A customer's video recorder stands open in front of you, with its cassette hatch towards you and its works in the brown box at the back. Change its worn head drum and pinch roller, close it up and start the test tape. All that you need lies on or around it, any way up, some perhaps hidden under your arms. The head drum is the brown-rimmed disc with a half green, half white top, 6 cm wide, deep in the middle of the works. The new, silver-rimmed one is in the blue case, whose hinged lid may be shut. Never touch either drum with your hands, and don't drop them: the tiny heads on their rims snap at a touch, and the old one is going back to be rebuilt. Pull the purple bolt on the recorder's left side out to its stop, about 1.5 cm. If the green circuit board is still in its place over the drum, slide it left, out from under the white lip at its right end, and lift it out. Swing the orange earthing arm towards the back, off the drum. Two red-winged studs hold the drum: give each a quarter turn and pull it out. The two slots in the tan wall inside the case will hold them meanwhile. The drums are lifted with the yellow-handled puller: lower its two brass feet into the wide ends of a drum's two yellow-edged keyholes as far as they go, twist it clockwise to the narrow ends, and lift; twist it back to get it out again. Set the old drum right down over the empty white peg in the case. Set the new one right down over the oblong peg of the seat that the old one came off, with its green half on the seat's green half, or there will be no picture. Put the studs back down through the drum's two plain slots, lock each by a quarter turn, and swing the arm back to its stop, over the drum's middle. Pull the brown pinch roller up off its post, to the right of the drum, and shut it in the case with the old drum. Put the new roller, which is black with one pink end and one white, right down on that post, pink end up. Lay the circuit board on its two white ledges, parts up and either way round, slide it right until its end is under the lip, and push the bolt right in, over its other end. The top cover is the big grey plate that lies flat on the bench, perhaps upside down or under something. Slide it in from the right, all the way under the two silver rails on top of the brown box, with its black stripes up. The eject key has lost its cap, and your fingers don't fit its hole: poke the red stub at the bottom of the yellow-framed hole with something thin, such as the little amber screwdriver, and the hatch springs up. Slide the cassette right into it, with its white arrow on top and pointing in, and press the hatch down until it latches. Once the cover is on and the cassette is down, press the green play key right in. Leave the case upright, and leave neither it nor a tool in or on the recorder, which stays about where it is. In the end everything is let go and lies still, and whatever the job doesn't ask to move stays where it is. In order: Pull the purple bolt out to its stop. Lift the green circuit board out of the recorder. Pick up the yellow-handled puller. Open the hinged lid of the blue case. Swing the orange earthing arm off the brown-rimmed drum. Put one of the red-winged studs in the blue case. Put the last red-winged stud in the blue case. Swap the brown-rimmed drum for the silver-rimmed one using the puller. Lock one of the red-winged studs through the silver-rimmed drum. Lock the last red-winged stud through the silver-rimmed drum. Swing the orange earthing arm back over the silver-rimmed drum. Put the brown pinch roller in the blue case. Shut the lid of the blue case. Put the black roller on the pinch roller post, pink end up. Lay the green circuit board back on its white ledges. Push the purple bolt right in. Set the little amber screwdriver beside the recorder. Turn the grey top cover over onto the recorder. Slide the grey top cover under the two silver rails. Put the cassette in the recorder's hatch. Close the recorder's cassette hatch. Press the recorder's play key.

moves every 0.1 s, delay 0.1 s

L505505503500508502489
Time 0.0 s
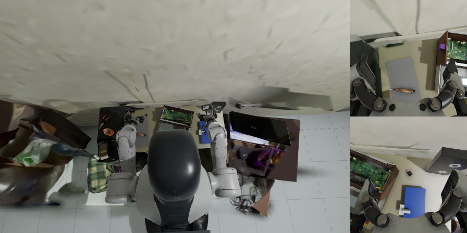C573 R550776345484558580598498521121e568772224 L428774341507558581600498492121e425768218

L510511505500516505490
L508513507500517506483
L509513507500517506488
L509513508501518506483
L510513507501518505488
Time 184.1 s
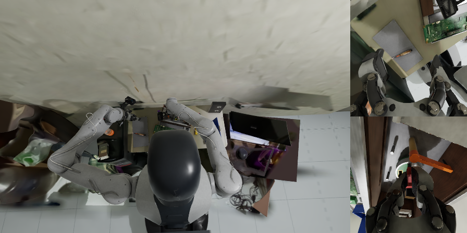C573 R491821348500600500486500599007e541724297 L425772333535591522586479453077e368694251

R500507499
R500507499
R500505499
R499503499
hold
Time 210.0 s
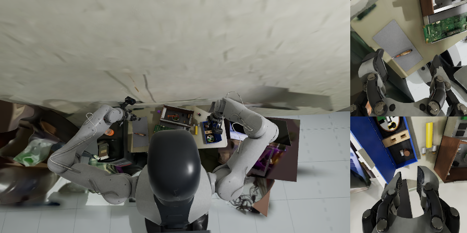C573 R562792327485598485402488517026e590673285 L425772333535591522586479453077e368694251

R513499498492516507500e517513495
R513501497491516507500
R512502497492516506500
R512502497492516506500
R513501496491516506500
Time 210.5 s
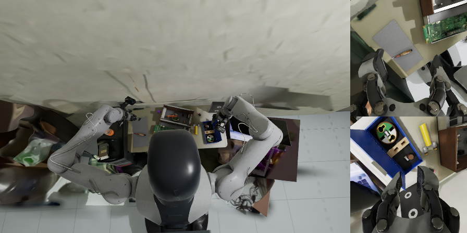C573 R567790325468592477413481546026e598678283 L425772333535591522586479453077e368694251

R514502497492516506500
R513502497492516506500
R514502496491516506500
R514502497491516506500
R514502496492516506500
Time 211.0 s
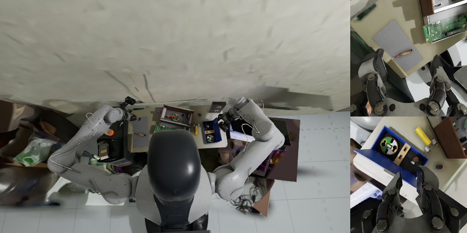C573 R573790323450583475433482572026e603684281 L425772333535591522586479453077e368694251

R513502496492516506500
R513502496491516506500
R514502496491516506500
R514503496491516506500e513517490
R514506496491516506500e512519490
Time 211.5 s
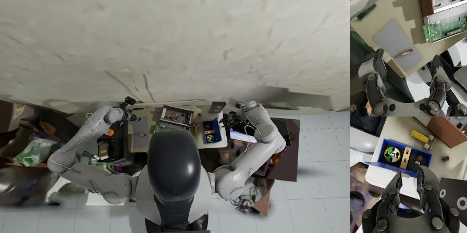C573 R579790321434572479459489590026e608691278 L425772333535591522586479453077e368694251

R513508496492516507500
R510513496494512504500
R507516497496507502500
R504514498497505502500
R504512498497504501500
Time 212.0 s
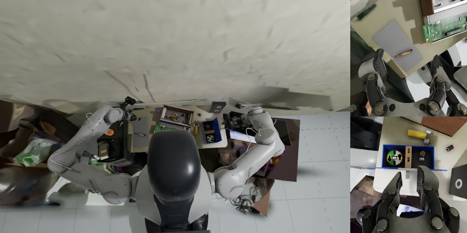C573 R584794320424564487480496598026e611699275 L425772333535591522586479453077e368694251

R503509499498503501500
R502507500
R502507500499502501500
R501507500499502501500
R502508499498502501500
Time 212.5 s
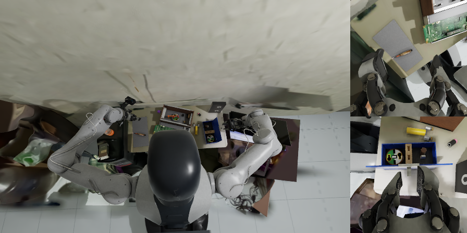C573 R585798320422562489485499599026e611703276 L425772333535591522586479453077e368694251

R500505500
R500503500e502503497
Re503501497
hold
R501502499
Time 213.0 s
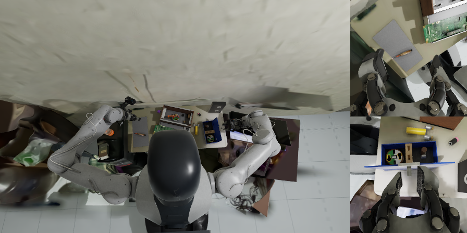C573 R585800320421561489486500599026e611705276 L425772333535591522586479453077e368694251

R501502499
hold
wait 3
R499506500
R497510500
R496511500
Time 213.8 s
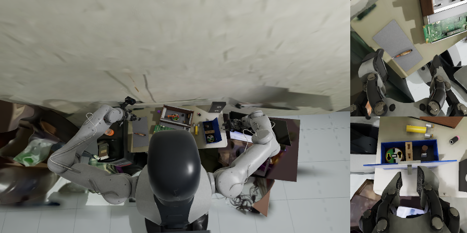C573 R585801319421561489487500599026e610706276 L425772333535591522586479453077e368694251

R496509501
R497508500
R497505500
R497505501
R497506501
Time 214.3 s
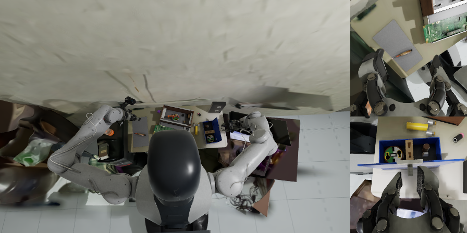C573 R584805319422561489487500599026e609710277 L425772333535591522586479453077e368694251

R497506500e501504498
R497504500e502503497
R499501501500501500494
R500500500500501499494
R499499500500500500488
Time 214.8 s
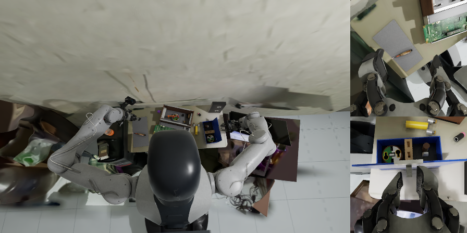C573 R584808319422562489487500599023e609711277 L425772333535591522586479453077e368694251

R499498501500500501488
R500500501500500500490
R499500500500500500493
R499500500500500500494
R499500500500500500495
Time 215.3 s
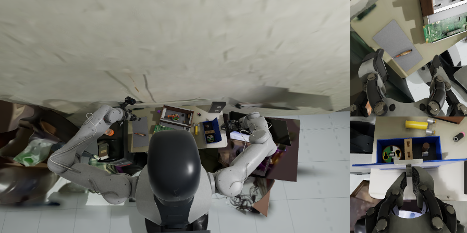C573 R584807319422561490487500599009e609711277 L425772333535591522586479453077e368694251

R499500500500500500495
R500500500500500500504
hold
hold
hold
R495499499501500492500
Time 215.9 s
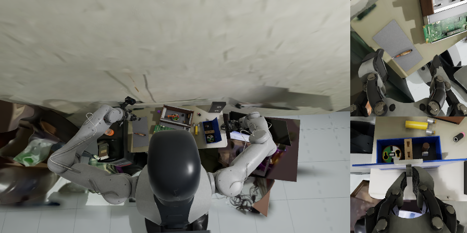C573 R584807320422561490487500599009e610710276 L425772333535591522586479453077e368694251

R490497498502500483500
R484493497503499482500
R500500500500500500500
R500500500500500500500
R510510500500501493500
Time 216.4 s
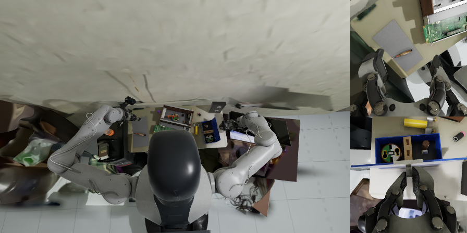C573 R582807320429570491488500599010e612704274 L425772333535591522586479453077e368694251

hold
hold
hold
hold
R500500499500499498517
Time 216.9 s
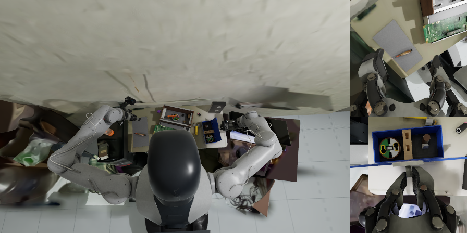C573 R583808320432573492488500599010e613704273 L425772333535591522586479453077e368694251

R500498499500498497517
R497496500501499495512
R495496501502499492500
R491494501502499490500
R490493501502500489500
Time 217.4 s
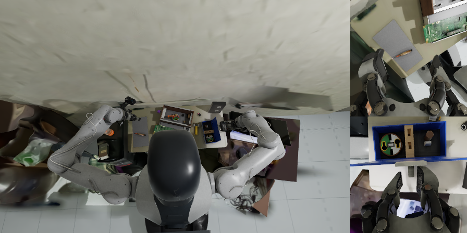C573 R583809319441580491486501599025e614700272 L425772333535591522586479453077e368694251

R489493501502500490500e501480496
R490494501502500490500e498480500
R491495500502499488500
R489495500503499488500
R488495500503499489500
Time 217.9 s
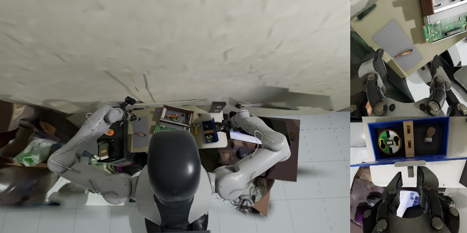C573 R579807319459591494487501599025e614692270 L425772333535591522586479453077e368694251

R489496500502499489500e490483509
R489497500502499488500e487483513
R491498500502498487500
R490498499501498488500
R490499499501499488500
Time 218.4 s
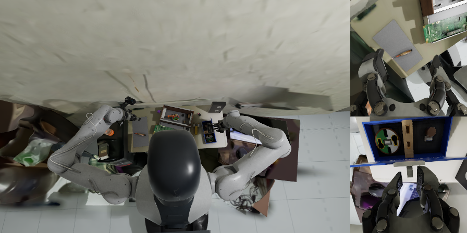C573 R575807318480598497487501599025e610685274 L425772333535591522586479453077e368694251

R489499500502499488500
R489500499502498488500
R490501498502498488500
R490502498501499488500
R487504497501499490500
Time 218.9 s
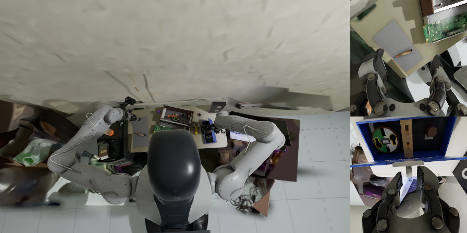C573 R571807318502600500488500599025e601682281 L425772333535591522586479453077e368694251

R485506497501498491500
R484508496500498494500
R483510497
R485511498e492512509
R487512498e493513508
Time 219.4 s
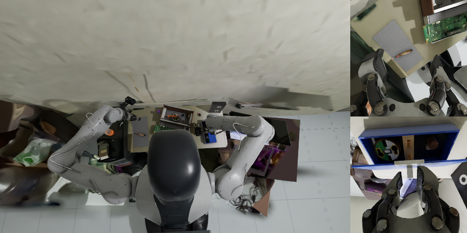C573 R564811317512599502486500599025e592684289 L425772333535591522586479453077e368694251

R488513498
R491511498500500498500
R493509499
R494507500
R496506500
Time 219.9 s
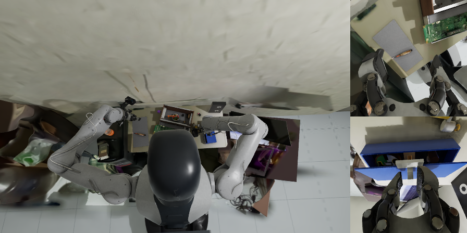C573 R559817316513599502486500599025e589689292 L425772333535591522586479453077e368694251

R497506500
R498504500
R498504500
R497505501
R497505501
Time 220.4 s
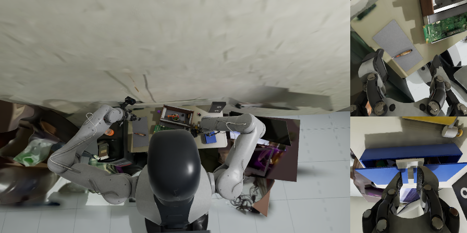C573 R558819316514599502486500599025e587691293 L425772333535591522586479453077e368694251

R498502501
hold
hold
hold
hold
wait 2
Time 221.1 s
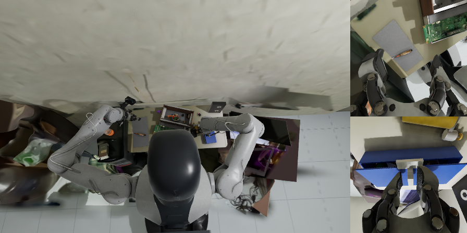C573 R557820316514599502486500599025e587692294 L425772333535591522586479453077e368694251

hold
R499504500
R499507500
R499507499
R499505499
R500504500
R500504500
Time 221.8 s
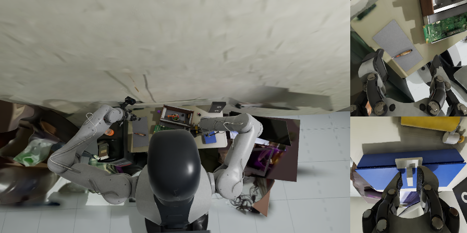C573 R557823316514599502487500599025e586693294 L425772333535591522586479453077e368694251

R500485500
R499467499
R500475501
R501491501
hold
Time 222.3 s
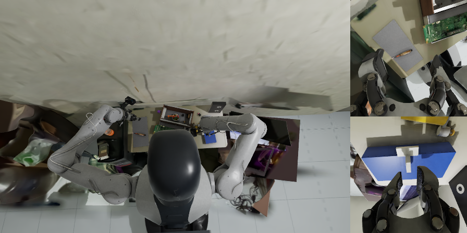C573 R557815317514599502486500599025e588688293 L425772333535591522586479453077e368694251

hold
hold
R498494509500507501500
R495488519501513502500
R493493530503516502505
R492502531502519503505
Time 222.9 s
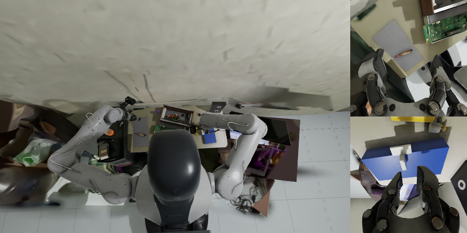C573 R556812321512599501499500600026e587688293 L425772333535591522586479453077e368694251

R492508531502519503505
R492508531502519502500
R491508530501519502500
R490508531502519503500e494523505
R491508531502519503500e494525504
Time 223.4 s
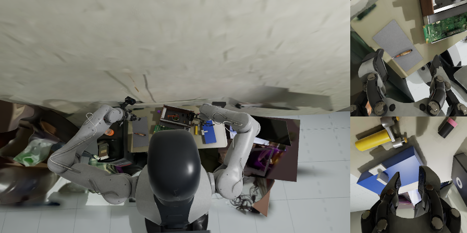C573 R552815336508600500534498594031e583695296 L425772333535591522586479453077e368694251

R491509528501520504500
R492508527500518503500
R493506523500514502500
R494505519501511501500
R496504510500507501500
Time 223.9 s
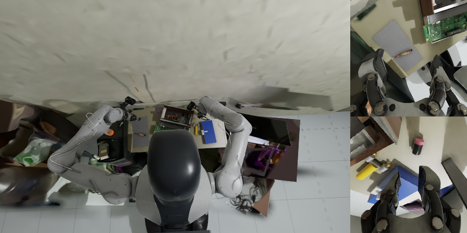C573 R549818350503600499561499579031e579705298 L425772333535591522586479453077e368694251

R496503508500505501500
R496503509500506501500
R496503509500506501500
R497503507500505500500
R497503506500504500500
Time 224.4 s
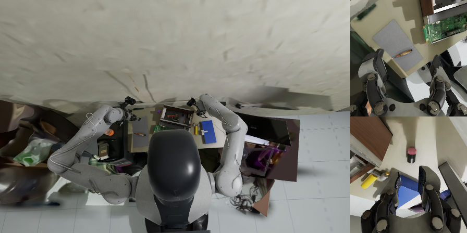C573 R548819354501600499570500572031e575709299 L425772333535591522586479453077e368694251

R496502506500504501500
R497502506500504501500
R497502506500504501500
R498502503
R498501501
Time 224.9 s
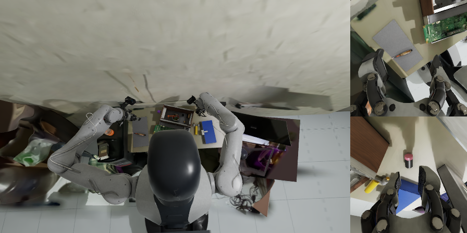C573 R547820357500600499575501567031e573711299 L425772333535591522586479453077e368694251

hold
hold
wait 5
R500510500
R501519499500501500500
R501521498
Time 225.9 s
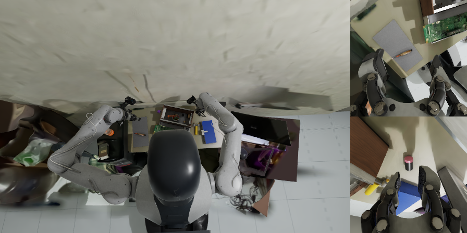C573 R546822358499600499575501566031e571713299 L425772333535591522586479453077e368694251

R501517499500501499500
R501513500
R500508500
R500506500
R501506500
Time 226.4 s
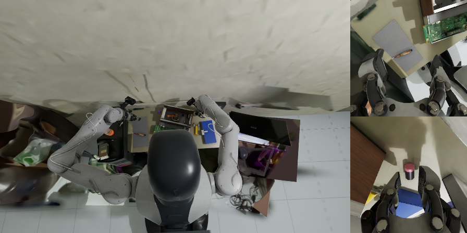C573 R547829357500600499576500565031e568719299 L425772333535591522586479453077e368694251

R501507500
R501508500
R501508500
R501507500
R501504500501500500468
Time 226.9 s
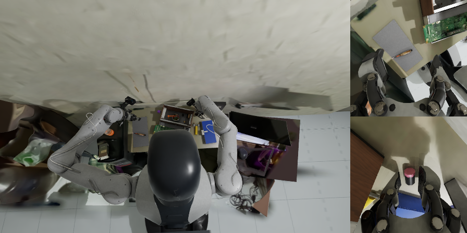C573 R547832357500600499576501565031e567722298 L425772333535591522586479453077e368694251

R501502500501500500468
R502501500500500499480
R503500500500501499483
R502501500500500500483
R501501500500500500483
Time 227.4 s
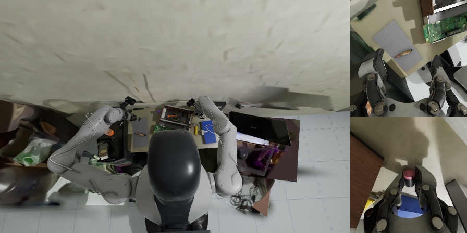C573 R546833357500600500576500565018e566722298 L425772333535591522586479453077e368694251

hold
hold
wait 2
R501484499
R501467498
R497463490506501504490
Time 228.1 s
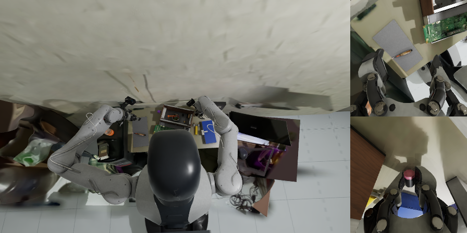C573 R546830356501600499576500565018e570719298 L425772333535591522586479453077e368694251

R493470478512502508490
R494484469513502510490
R495492473514502511490e551493476
R496497474514502511490e546503473
R494498474514503512490
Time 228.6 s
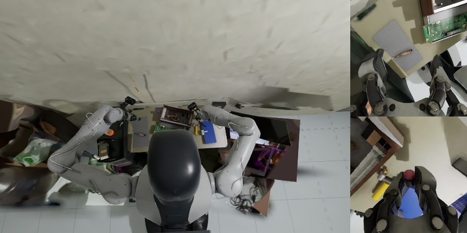C573 R543820347487596523579496562018e592707291 L425772333535591522586479453077e368694251

R494499473514504511490
R495500472513504511490
R495501471513503511490
R496502472514503510490
R496503472513503510490
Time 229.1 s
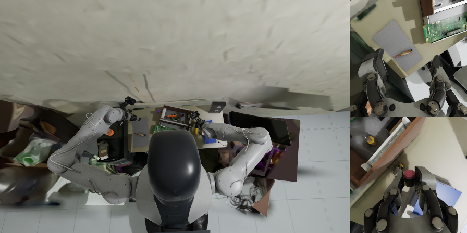C573 R540819335471581551583495556018e607712279 L425772333535591522586479453077e368694251

R496503471513503510490
R496503472513503510490e512525476
R495504471513503510490e508527477
R496503472513504510490
R495504471513503510490
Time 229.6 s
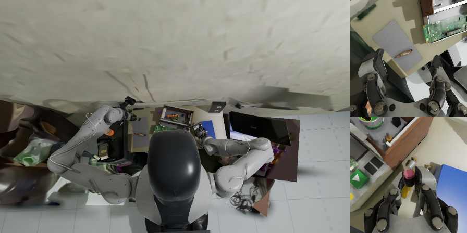C573 R537818323461557572587496550018e612723268 L425772333535591522586479453077e368694251

R496504473514503510490
R495505473513502510490
R494509472510502508490
R494511474507502506490
R493510478505501504490
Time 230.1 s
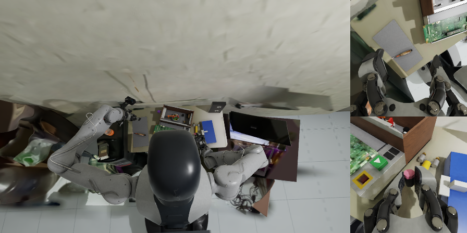C573 R534819311457531585589499545018e610737261 L425772333535591522586479453077e368694251

R496506487503501502490
R498508496e497509493
R499510501
R500511501
R499508500
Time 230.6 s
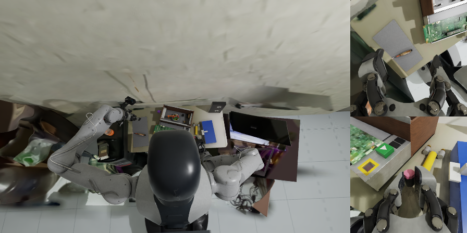C573 R533823306457526587590500544018e607743258 L425772333535591522586479453077e368694251

R499507501
R499505501
R499505502
R499506502
R499505501
